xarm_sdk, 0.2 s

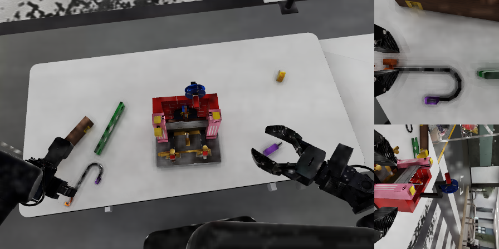R 312 -175 250, 71 65 -29, 68 -74 1, 65. L 328 424 29, 1 0 -100, -58 -82 -1, 27. Camera 141 58 925, 35 -7 -93, -19 -98 0
right.set_servo_cartesian([312.1, -175.1, 249.5, 178.8, -73.3, 43.8])
right.set_gripper_position(556)
left.set_servo_cartesian([327.9, 424.1, 28.9, -179.6, -0.5, -35.1])
left.set_gripper_position(230)

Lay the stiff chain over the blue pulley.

right.set_servo_cartesian([312.1, -174.9, 249.6, 178.7, -73.2, 43.8])
right.set_gripper_position(557)
left.set_servo_cartesian([326.0, 424.3, 24.9, -179.9, -0.2, -35.1])
left.set_gripper_position(0)
